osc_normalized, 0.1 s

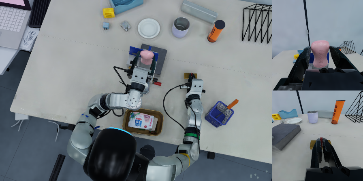R 439 -196 56, 95 24 -21, 24 -97 -3, 5. L 366 3 306, 99 0 10, 0 -100 -1, 47. Camera -1 -63 1130, 27 8 -96, 26 -96 0

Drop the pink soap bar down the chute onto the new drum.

[0.000, 0.000, 0.000, 0.000, 0.000, 0.000, 1.00, -0.002, 0.002, -0.036, 0.008, 0.005, -0.001, 0.14]
